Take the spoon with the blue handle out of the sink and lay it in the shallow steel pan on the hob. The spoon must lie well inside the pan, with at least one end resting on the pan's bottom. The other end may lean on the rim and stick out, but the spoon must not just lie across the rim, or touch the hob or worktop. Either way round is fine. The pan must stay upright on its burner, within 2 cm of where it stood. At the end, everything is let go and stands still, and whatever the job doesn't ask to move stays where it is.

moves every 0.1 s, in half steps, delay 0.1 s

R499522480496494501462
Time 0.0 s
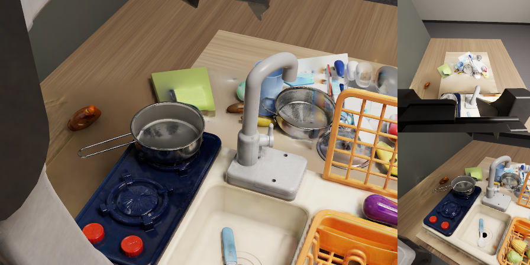C542 R509580398531566568592498461074

R498546459492488501462
R497568443488482502475
R492592434483478505500
R489600440481474507510
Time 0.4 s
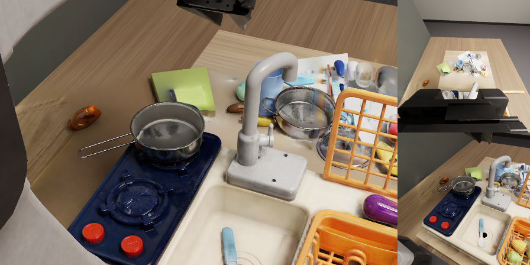C542 R510585391529568568593497464038

R488602446481470505500
R488598447483470505500
R488596449485468504500
R488594449485470504500
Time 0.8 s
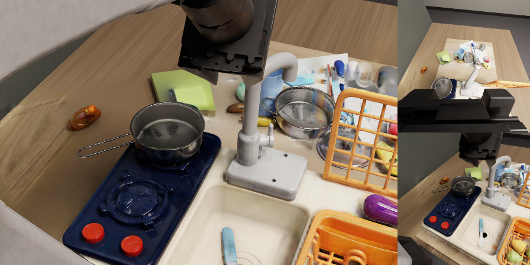C542 R510598382520574564596497473036

R487596451487468504500
R487596451487468504500
R487596451487468504500
R487596453487468504500
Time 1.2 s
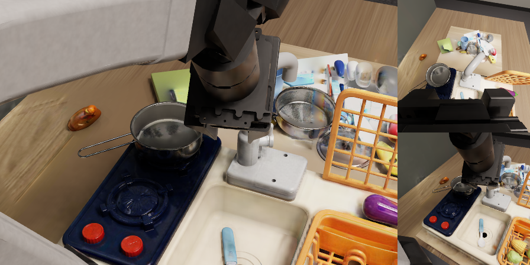C542 R510611374512579561599497484036

R487594453487470504500
R487592455487472504500
R487576468489476506500
R486572473491478507500
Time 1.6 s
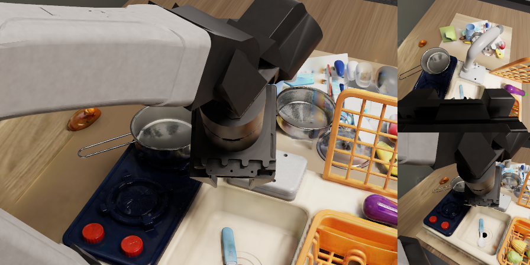C542 R510622367506582557600497494036

R487566480491480507500
R485566477491482507500
R483562477491484507500
R483554479493486507500
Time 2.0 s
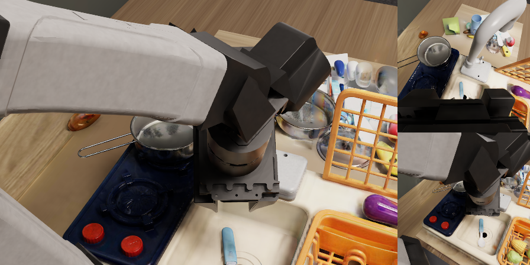C542 R510628365502583555600497501036

R483548481495488507500
R482546483495490507500
R483544481493492509500
R481546481493492509500
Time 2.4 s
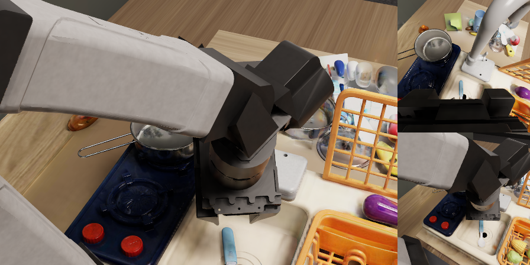C542 R511631364500584555600497504036

R481544481493492509500
R479540480494494509500
R478534482494494509500
R480530485494496509500
